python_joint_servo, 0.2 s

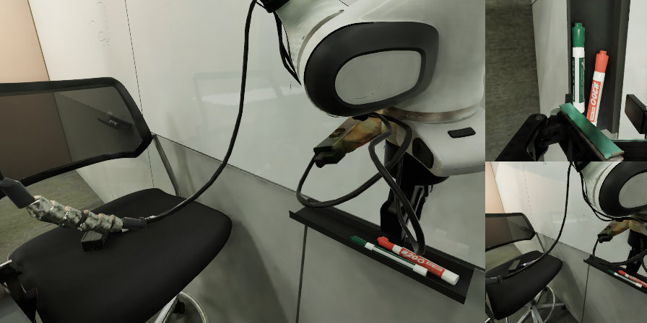R joints -22 34 -12 -108 32 155 44, 588 -383 65, 31 -6 -95, 93 -20 31, 58. Camera 168 -373 310, 75 54 -37, 58 -81 -1
arm.servo_j([-0.380, 0.593, -0.215, -1.877, 0.560, 2.707, 0.762])
arm.gripper.move(0.058)

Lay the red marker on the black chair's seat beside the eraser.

arm.servo_j([-0.385, 0.667, -0.201, -1.804, 0.577, 2.731, 0.783])
arm.gripper.move(0.022)
